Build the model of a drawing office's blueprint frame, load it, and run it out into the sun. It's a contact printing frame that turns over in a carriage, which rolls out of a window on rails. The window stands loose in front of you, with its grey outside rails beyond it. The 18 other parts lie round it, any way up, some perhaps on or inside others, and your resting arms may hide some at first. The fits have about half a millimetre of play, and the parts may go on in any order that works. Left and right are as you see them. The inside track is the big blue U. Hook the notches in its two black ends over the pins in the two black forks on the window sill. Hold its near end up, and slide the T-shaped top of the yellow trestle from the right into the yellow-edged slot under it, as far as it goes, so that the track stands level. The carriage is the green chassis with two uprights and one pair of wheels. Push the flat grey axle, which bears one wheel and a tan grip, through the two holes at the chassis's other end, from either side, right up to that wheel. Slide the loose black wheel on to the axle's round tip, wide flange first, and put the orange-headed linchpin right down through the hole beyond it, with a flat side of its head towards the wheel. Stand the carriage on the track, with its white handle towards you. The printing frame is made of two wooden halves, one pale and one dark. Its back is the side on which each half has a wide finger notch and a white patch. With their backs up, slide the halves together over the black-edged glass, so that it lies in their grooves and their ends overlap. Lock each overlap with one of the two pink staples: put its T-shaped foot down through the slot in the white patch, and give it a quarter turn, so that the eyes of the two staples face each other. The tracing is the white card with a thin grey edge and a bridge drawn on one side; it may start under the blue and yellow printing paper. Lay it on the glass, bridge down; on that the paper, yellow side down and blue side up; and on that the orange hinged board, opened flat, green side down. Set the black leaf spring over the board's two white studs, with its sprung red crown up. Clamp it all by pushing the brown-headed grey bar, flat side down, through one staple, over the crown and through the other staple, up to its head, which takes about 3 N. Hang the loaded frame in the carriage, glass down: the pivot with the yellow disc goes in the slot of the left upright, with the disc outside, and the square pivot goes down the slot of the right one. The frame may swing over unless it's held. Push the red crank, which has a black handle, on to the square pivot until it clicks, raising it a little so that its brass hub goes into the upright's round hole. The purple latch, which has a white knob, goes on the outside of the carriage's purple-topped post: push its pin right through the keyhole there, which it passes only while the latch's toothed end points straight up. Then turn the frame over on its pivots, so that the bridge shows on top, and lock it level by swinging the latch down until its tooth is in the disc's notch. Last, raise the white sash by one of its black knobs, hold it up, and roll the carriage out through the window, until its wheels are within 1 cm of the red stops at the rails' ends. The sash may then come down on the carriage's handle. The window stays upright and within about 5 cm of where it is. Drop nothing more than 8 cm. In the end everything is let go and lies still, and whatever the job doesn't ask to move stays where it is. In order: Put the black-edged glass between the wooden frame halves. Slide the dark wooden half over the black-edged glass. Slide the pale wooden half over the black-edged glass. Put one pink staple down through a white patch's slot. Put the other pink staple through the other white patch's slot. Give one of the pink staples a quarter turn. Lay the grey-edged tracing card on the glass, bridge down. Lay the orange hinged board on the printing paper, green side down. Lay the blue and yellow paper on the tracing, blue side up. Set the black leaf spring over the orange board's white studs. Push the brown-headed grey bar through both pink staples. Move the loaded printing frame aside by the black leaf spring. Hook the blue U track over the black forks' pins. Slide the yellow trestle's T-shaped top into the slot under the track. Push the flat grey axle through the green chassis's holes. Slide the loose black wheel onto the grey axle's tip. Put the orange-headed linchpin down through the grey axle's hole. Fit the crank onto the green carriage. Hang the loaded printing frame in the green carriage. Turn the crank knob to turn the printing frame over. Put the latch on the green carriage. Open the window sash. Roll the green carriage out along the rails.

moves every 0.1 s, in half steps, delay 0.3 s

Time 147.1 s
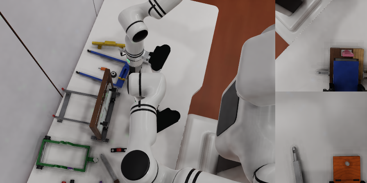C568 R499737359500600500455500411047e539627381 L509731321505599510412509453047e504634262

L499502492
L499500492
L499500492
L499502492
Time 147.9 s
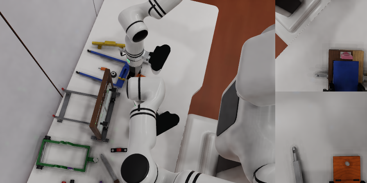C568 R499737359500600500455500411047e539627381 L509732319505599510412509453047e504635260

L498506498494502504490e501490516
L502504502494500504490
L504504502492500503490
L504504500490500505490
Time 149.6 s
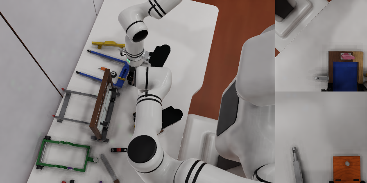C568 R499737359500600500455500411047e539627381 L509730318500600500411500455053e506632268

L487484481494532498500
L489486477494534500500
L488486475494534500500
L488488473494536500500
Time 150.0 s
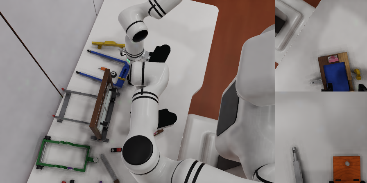C568 R499737359500600500455500411047e539627381 L507725314501600496402500479053e503628267

L486490471494534500500
L486492471494534500500
L484492469494534502500
L486492469494534502500
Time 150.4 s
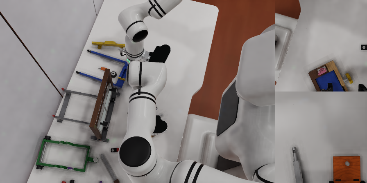C568 R499737359500600500455500411047e539627381 L504723309499600491400500506053e502626265

L484494469494534502500
L482494467494534502500
L482496467494534504500
L482496467494534504500
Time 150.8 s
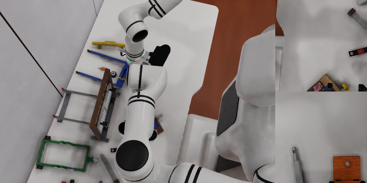C568 R499737359500600500455500411047e539627381 L501722303495599488405500532053e500623263

L484496469494536504500
L482498469496534504500e492504473
L482498469496534504500e492506469
L484500467496534504500
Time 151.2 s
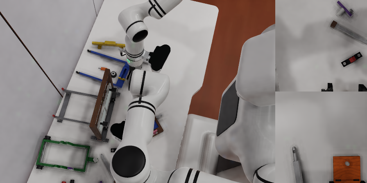C568 R499737359500600500455500411047e539627381 L498721296489598485417500556053e499622259

L484500467496536506500
R502474496500502500490 L484502469498534506500
R502450492500504500490 L484502473498534506500
R501444476500514504490 L486502475498532504500
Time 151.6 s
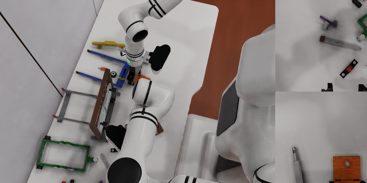C568 R499737359500600500455500411047e539626381 L495721289482597485435500576053e497622254

R507452456500524506490 L487502479498528504500
R507462454500518506490 L489500481498522504500
R507472454500518506490 L491502485500522504500
R509478444500522506490 L491502485500522504500
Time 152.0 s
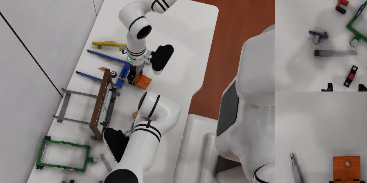C568 R501727352498600499444498417047e539621383 L492722284476596488455500589053e496620249

R512482437500520506490 L493502484500522504500
R514490433500518506490 L493502486500524504500
R516496429500520506490e479492459 L493504486500524504500
R516498431500520506490e477492454 L493504488500522504500
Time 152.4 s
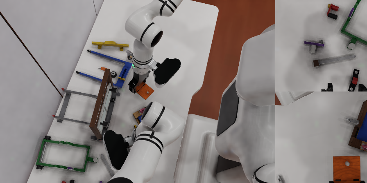C568 R503722341494600499431495428047e536618381 L490722281471595491471500596053e495619246

R510500435500518508490 L493504488500522504500
R511506445500516506490 L495502488500522502500e500504470
R513508455500512504490 L495502490500518502500e502504472
R510506465502510502490 L497502492502512502500
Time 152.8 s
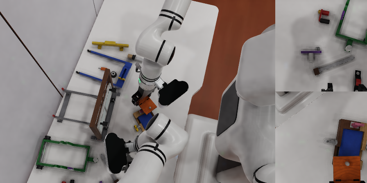C568 R505722328489599500419491442047e533618374 L489723279467594496488500599053e495618241

R507504478 L500502496502508502500
R503510486500502502490
R500516492500504502490
R502518492500504500490
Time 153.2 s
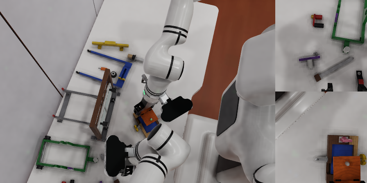C568 R507723321487599501415490448047e531620367 L488723277465594500498500600053e495618238

R503514490
R502514492500502502490
R502514492500504502490
R502514492
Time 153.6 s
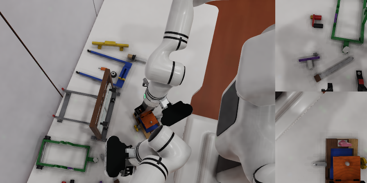C568 R507725320486599501414489451047e531622365 L488723277465594500499499600053e495619237

R502510492
R502506496
hold
hold
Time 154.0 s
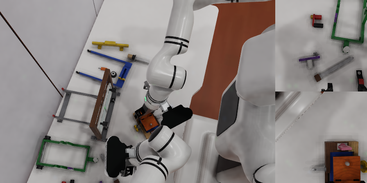C568 R508728319486599502413488452047e532623364 L488723277465594500499499600053e495619237

hold
R500508500
R500516500
R500514500
R500510498
R500508498
